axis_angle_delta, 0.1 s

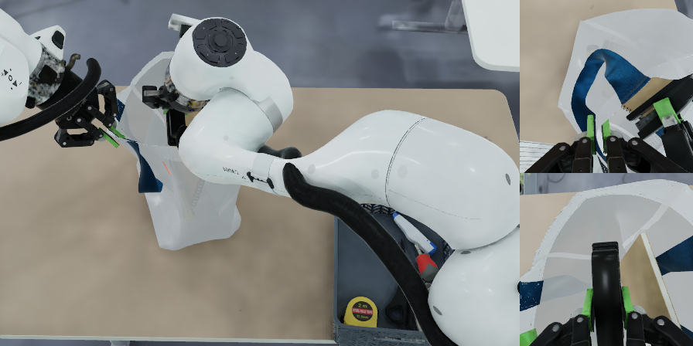R 605 129 226, 45 30 -84, 16 -95 -26, 27. L 535 230 228, 9 -43 -90, 66 -65 38, 7. Camera -97 -26 1045, 56 0 -83, 0 -100 0

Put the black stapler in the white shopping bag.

right position: 0.2 0.3 -0.2; rotation: 0.32 -0.85 -0.43 0.6; gripper: 0.0
left position: 0.0 0.0 0.0; gripper: 0.0
